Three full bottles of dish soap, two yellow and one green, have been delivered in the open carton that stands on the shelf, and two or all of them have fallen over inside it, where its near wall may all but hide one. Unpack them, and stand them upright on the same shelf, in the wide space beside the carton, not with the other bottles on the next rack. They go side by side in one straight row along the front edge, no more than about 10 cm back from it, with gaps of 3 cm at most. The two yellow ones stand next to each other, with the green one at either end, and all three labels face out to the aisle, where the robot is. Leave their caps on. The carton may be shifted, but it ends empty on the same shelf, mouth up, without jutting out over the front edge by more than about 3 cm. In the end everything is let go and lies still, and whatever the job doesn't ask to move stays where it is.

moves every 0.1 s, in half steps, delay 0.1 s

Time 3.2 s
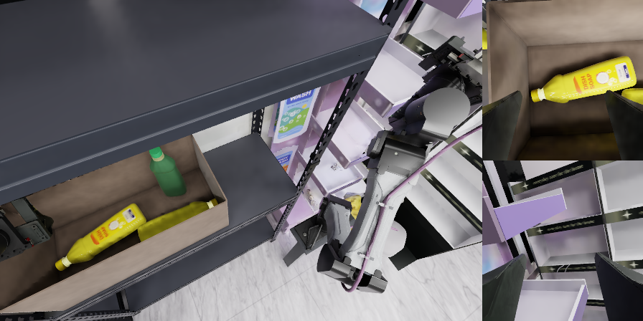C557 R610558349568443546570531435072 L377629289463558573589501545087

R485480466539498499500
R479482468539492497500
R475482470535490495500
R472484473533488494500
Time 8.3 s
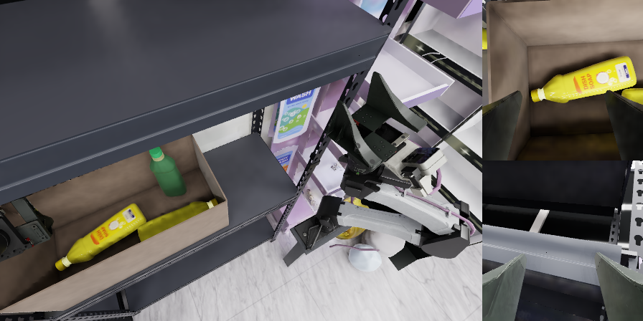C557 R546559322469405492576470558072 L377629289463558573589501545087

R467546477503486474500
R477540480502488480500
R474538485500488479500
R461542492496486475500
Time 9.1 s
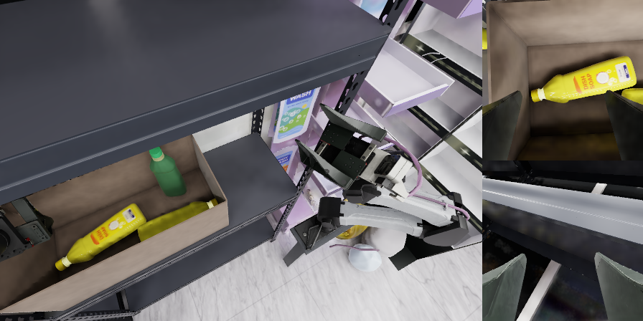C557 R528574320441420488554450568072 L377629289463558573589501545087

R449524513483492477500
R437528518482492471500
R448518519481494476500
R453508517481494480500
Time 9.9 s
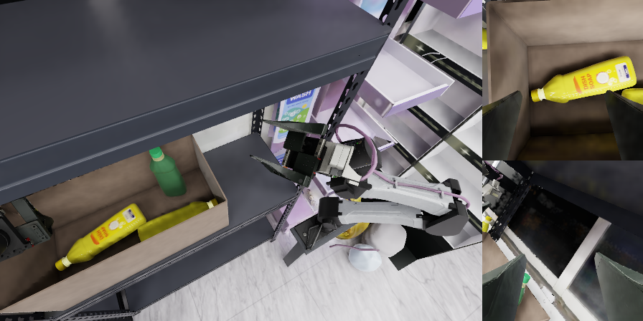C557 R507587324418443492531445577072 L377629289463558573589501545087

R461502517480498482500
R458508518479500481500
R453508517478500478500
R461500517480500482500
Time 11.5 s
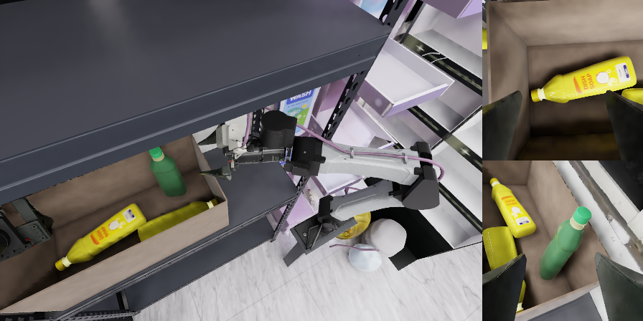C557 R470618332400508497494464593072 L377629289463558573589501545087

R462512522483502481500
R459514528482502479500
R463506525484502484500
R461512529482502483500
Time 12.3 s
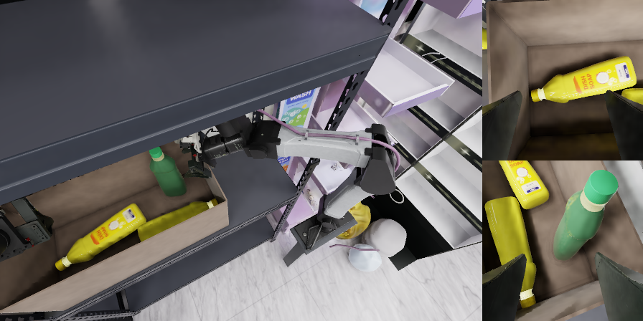C557 R456637340409541492484484597072 L377629289463558573589501545087

R459518537483500486500
R470506529486500492500
R474500522490500497500
R476492519491500500500
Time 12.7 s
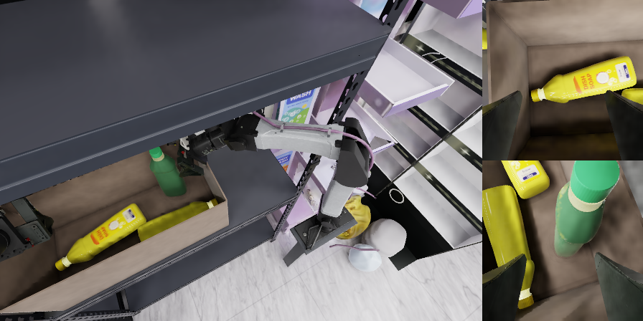C557 R451645344414549488482491598072 L377629289463558573589501545087

R477494517493502501500
R480496516494502499500
R484492516495504502500
R484486516495504502500
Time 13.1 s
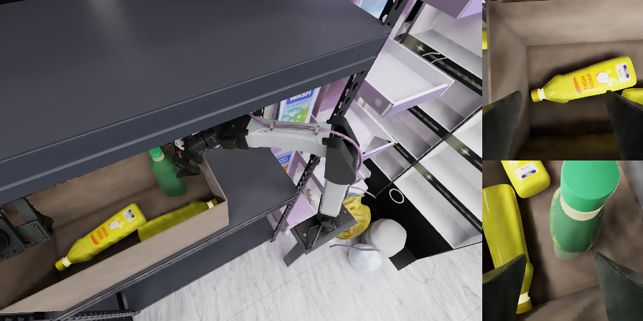C557 R447649345416552486480495598072 L377629289463558573589501545087

R487486515495504502500
R486486517495504502500
R487488515495504502500
R489486515496504503500
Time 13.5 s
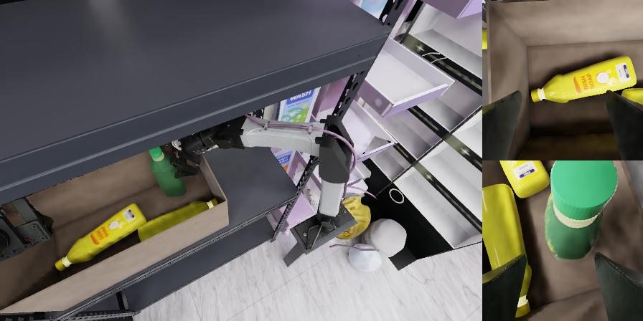C557 R445651346416553485480496598072 L377629289463558573589501545087

R493482512496504503500
R495476513495504504500
R495474513497504505500
R496474511497504505500
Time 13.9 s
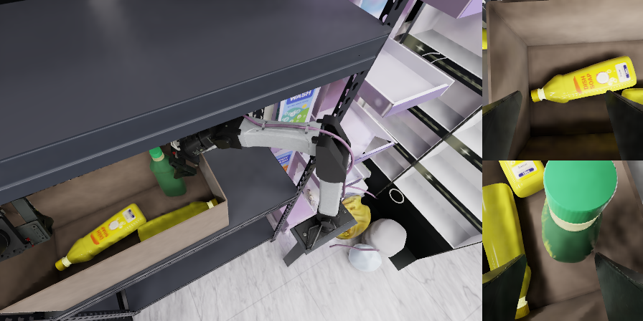C557 R445651346417553484480497598072 L377629289463558573589501545087

R496476511498504503500
R496476511498504503500
R496476511498504503500
R496476511497504505500
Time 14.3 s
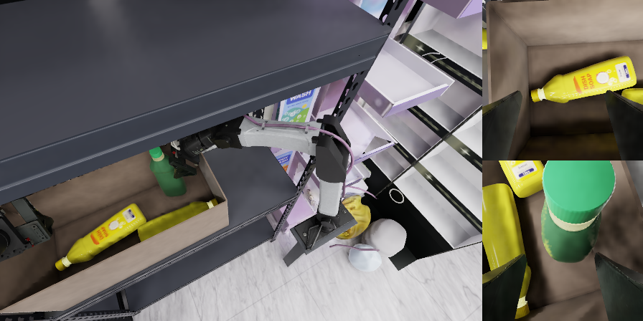C557 R445651346417553484479497598072 L377629289463558573589501545087

R496476511497504505500
R496478511498504503500
R496478511498506503500
R495478513498506503500
R496478511498506503500
R496478511498506503500
R495478513498506503500
R496478511498506503500
R496476511498506503500
R496476511498506503500
R496476511498506503500
R495476513498506503500
R495476513498506503500
R498482512498504503500
R500488512
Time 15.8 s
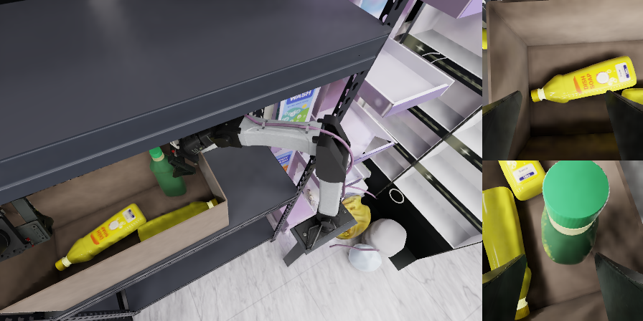C557 R444650346416552484480497598072 L377629289463558573589501545087

R500488512
R500488509
R498488508
R498488508
R483496509
R472502509
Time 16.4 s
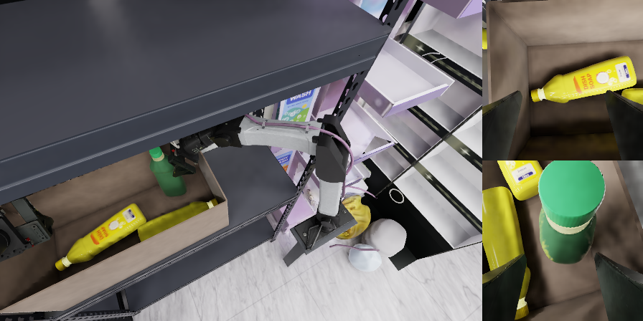C557 R444650346416552484480497598072 L377629289463558573589501545087

R475502509496502503500
R475502507
R474494506497502505500
R472494505499502506500
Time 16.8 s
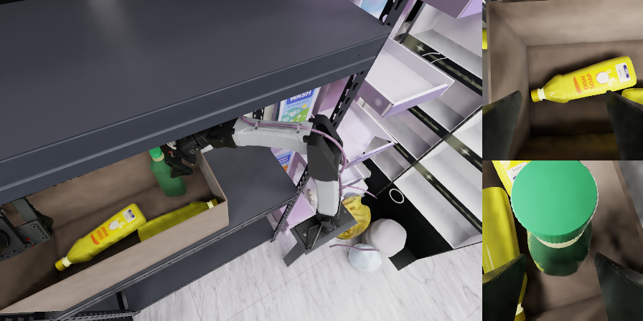C557 R441654348417553484480498598072 L377629289463558573589501545087

R474494501499502506500
R479494500
R479492497
R480492495
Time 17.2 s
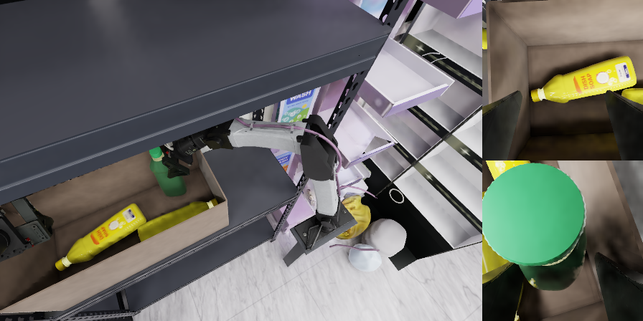C557 R438656348416553484480499598072 L377629289463558573589501545087

R478492494
R481492496
R484488500
R488486500
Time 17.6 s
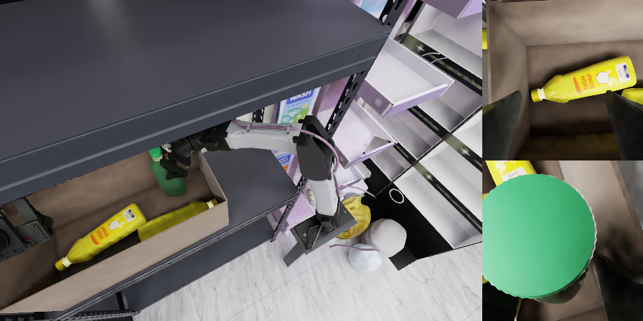C557 R437657347417553483480499598072 L377629289463558573589501545087

R488482500
R490484501
R490484501
R490484501
R490484501
R490484501
R490484501
R492486502
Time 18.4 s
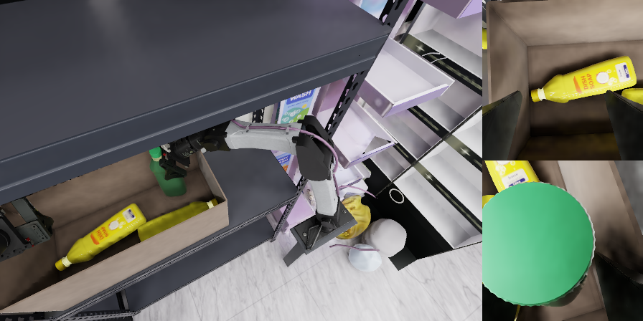C557 R436656347416552484480499598072 L377629289463558573589501545087

R495492502
hold
hold
hold
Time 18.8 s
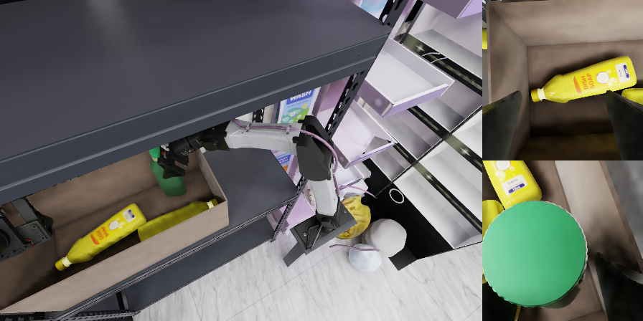C557 R435655348415551485481498598072 L377629289463558573589502545087

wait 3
R500500500500500500460
R500500500500500500460
R501500503500500500460
R503500504500502500460
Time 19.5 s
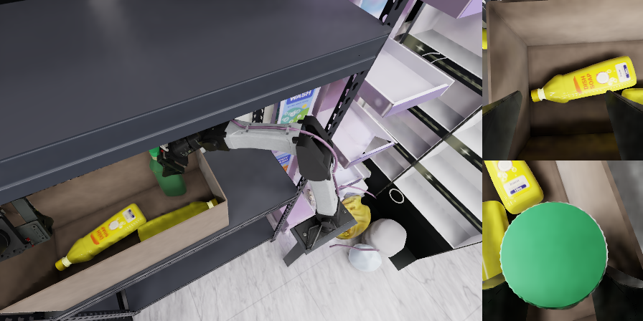C557 R435655347415551484481499598053 L377629289463558573589502545087

R503500504500502500460
R503500504500502500460
R503500504
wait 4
R500472496503502506490
R502402476508508523490
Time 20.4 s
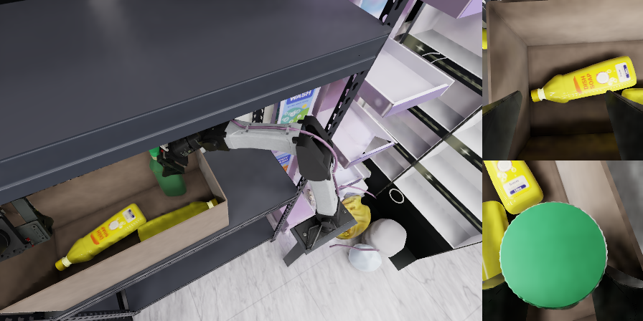C557 R435655347415551484481499598053 L377629289463558573589502545087

R512308450514516545490
R535216426516520566490
R534222436514512565490
R530248459510504560490
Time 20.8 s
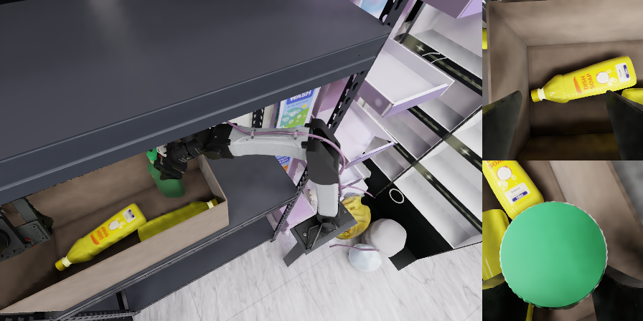C557 R436647341412547494490494599053 L377629289463558573589502545087

R547240465509508565490
R552276469507510557490
R547308478507508550490
R542334478506502542490
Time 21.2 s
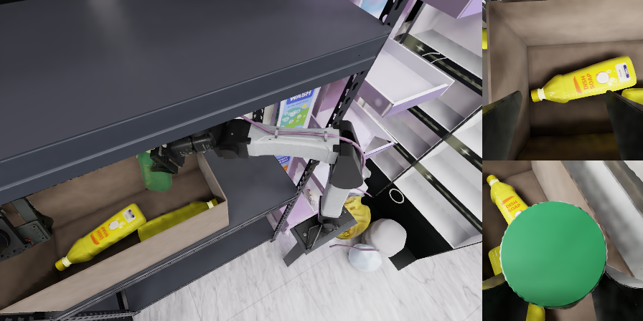C557 R438624336404529500497491600053 L377629289463558573589502545087

R535360483505498535490
R530378487507498532490
R528380486508498530490
R528380486508498530490
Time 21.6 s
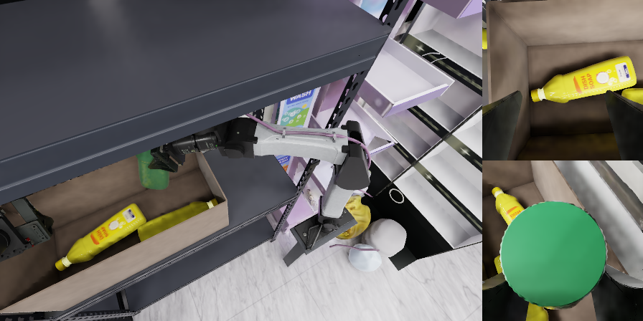C557 R439622336404527500498491600053 L377629289463558573589502545087

R528378486507496532490
R528378486507496532490
R529378484508496530490
R529378482512498532490
R532376472518498533490
R535376453530498533490
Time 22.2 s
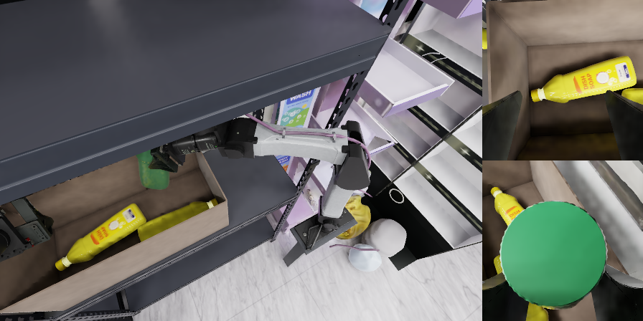C557 R439623335404527502499491600053 L377629289463558573589502545087

R544368438544500536490
R553354426555502540490
R565342424565506543490
R579338432570510544490
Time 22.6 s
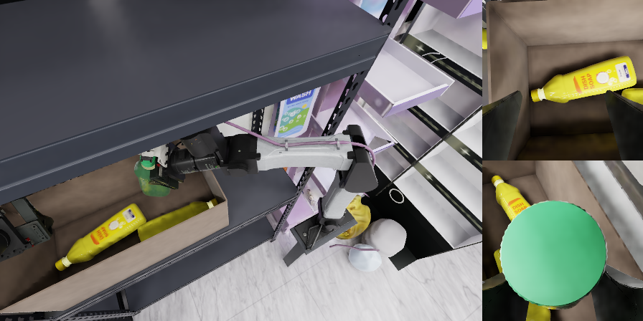C557 R441624321404526503495472596053 L377629289463558573589502545087

R592344446573516541490
R601352463572522538490
R606360475572526536490
R610368488566528533490
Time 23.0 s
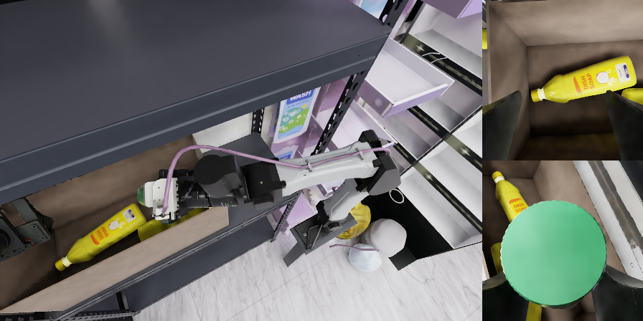C557 R450618305402518509497443582053 L377629289463558573589502545087

R609374502561528530490
R604380515553528528490
R591386526544526525490
R574394532531522522490
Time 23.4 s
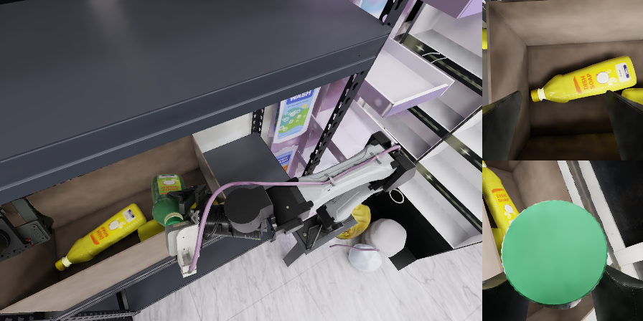C557 R461613298402510517504424565053 L377629289463558573589502545087

R556402536520516521490
R543408533514512520490
R538412526512508520490
R536412522509506521490
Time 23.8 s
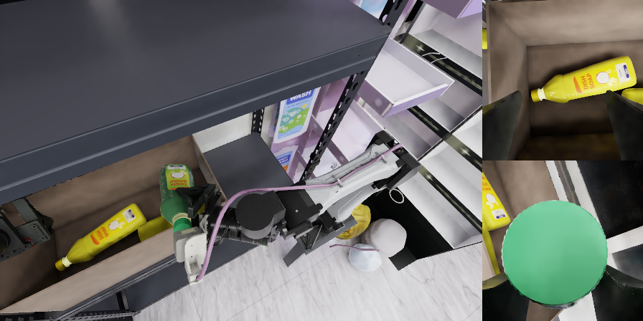C557 R464612300403508523508420560053 L377629289463558573589502545087

R535412520507504520490
R533414519507502520490
R533414519507502520490
R533414519507502520490
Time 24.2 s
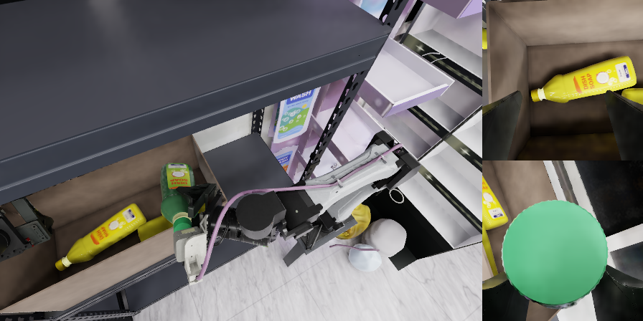C557 R464611300403508524508420559053 L377629289463558573589502545087

R533414519507502520490
R542376544506510522490
R551340572506518522490
R547346568503516523490
R540358555500514528490
R553376560504516521490
